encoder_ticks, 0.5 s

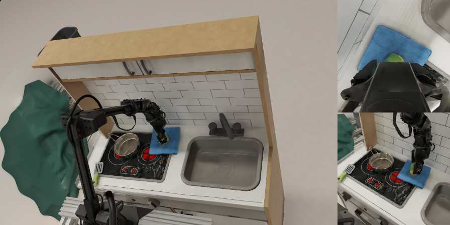R joints -5 30 14 2 46 48, 347 -29 96, 1 0 -100, -82 -58 -1, 55. Camera -195 -503 913, 56 42 -72, 26 -91 -32
1987,2387,2204,2065,2569,2598,55

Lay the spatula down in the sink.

1990,2355,2207,2068,2595,2597,56
